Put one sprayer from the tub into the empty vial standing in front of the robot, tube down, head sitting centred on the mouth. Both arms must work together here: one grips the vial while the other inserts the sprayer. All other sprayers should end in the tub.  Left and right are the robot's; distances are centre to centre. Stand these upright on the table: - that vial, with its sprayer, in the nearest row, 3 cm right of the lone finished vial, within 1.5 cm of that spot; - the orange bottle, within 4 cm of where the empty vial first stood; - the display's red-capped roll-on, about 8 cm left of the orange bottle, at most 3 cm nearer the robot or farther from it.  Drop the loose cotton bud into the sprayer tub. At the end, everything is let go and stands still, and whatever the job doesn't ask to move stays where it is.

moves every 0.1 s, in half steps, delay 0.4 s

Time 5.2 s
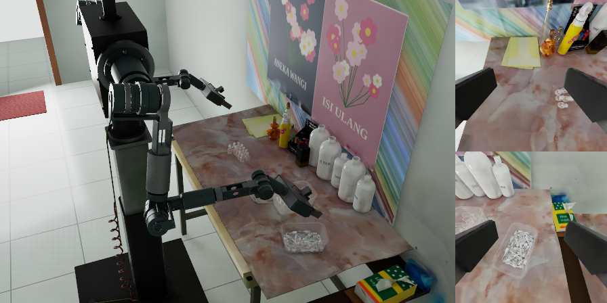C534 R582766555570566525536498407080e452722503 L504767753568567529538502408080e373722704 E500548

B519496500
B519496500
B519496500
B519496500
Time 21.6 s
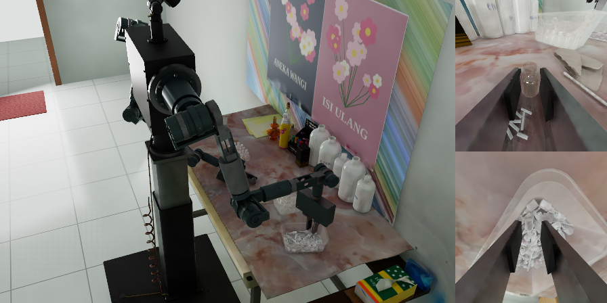C534 R587812573500600499565499424021e516737528 L536818659590531469467500406020e403744692 E500548

R500516500
R500516500
R500500500 B500500500
R500500500
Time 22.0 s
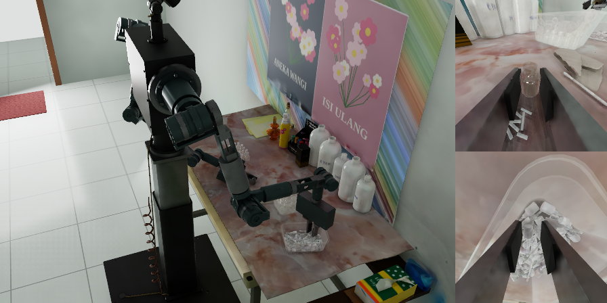C534 R588816574500600499565499424021e516737528 L537818659590531469467500406020e403744692 E500548

R501510498
R498504499
hold
hold
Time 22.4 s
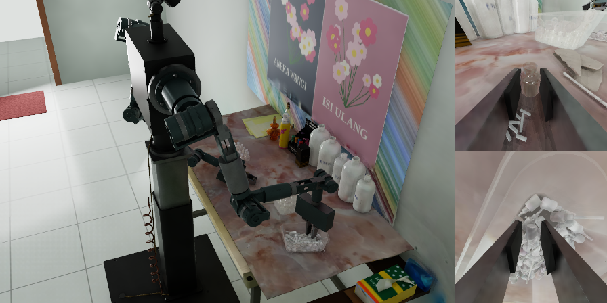C534 R588817573500600499565499424021e516737529 L537818659590531468467500406020e403744692 E500548

R500502500504502500495
R500502500507504498495
R498502499510504497500
R498502499511504498500
R499502497509504499500
